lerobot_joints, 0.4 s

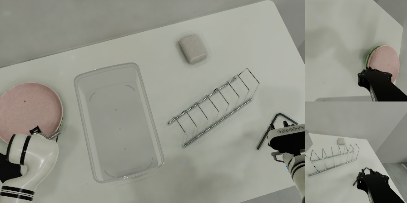R joints 52 83 -46 124 -9 -100 -18, 257 -387 96, 65 -29 -70, -19 -96 23, 28. L joints -40 -111 -77 -66 -20 75 44, 451 230 43, 35 9 -93, 90 24 36, 5. Camera 116 27 1022, 33 -12 -94, -33 -94 0
{"right_j1.pos": 52.3, "right_j2.pos": 83.3, "right_j3.pos": -46.0, "right_j4.pos": 124.4, "right_j5.pos": -9.1, "right_j6.pos": -100.4, "right_j7.pos": -18.2, "right_grip.pos": 42, "left_j1.pos": -40.4, "left_j2.pos": -110.6, "left_j3.pos": -76.6, "left_j4.pos": -66.3, "left_j5.pos": -19.5, "left_j6.pos": 75.1, "left_j7.pos": 44.4, "left_grip.pos": 7}

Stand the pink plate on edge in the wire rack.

{"right_j1.pos": 51.4, "right_j2.pos": 69.4, "right_j3.pos": -72.7, "right_j4.pos": 112.3, "right_j5.pos": -50.6, "right_j6.pos": -92.0, "right_j7.pos": -4.6, "right_grip.pos": 44, "left_j1.pos": -42.7, "left_j2.pos": -106.4, "left_j3.pos": -80.9, "left_j4.pos": -75.9, "left_j5.pos": -24.5, "left_j6.pos": 87.9, "left_j7.pos": 42.9, "left_grip.pos": 0}
